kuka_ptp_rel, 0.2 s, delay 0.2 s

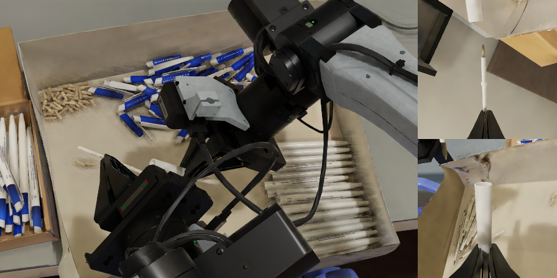R joints 23 117 90 -59 -55 -65, 309 -47 131, -29 77 -57, 95 15 -29, 8. L joints -67 113 103 -70 -63 73, 297 26 236, 85 29 -44, -48 77 -41, 1. Camera 122 -28 856, 29 -6 -96, -20 -98 0

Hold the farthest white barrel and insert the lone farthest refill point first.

R: PTP_REL {A1 -0.01, A2 -0.02, A3 0.21, A4 -0.38, A5 -0.01, A6 -0.36}
R: GRIP(0.0)
L: PTP_REL {A1 -0.05, A2 -0.56, A3 -0.92, A4 1.22, A5 0.04, A6 0.72}
L: GRIP(0.0)
